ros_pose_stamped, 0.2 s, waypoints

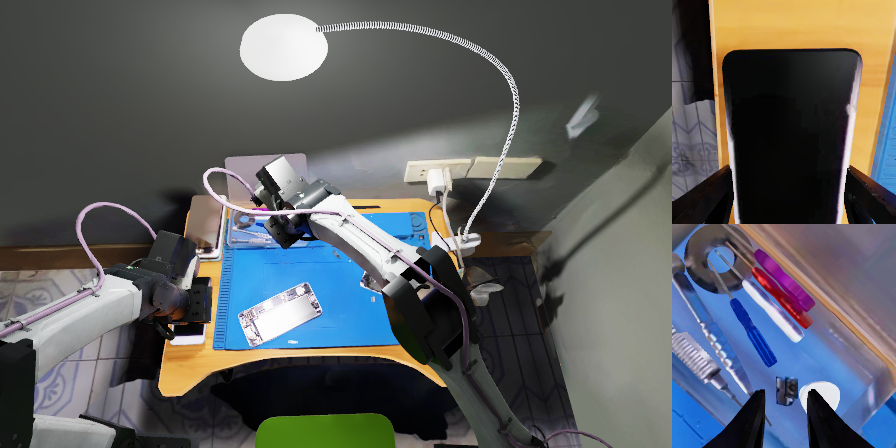R 436 83 44, 32 28 -90, 74 -67 5, 24. L 258 260 15, 17 2 -98, 8 -100 -1, 63. Camera 19 -34 834, 47 2 -88, 3 -100 0
right_pose: {position: {x: 0.4358, y: 0.0828, z: 0.0437}, orientation: {x: -0.891, y: -0.398, z: -0.209, w: 0.066}}
right_gripper: {position: 0.0239}
left_pose: {position: {x: 0.2584, y: 0.2598, z: 0.0145}, orientation: {x: -0.995, y: -0.040, z: -0.087, w: 0.006}}
left_gripper: {position: 0.0629}

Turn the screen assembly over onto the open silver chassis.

right_pose: {position: {x: 0.4166, y: 0.0425, z: 0.0974}, orientation: {x: -0.882, y: -0.427, z: -0.188, w: 0.062}}
right_gripper: {position: 0.0642}
left_pose: {position: {x: 0.2575, y: 0.2598, z: 0.0145}, orientation: {x: -0.995, y: -0.042, z: -0.088, w: 0.004}}
left_gripper: {position: 0.0587}
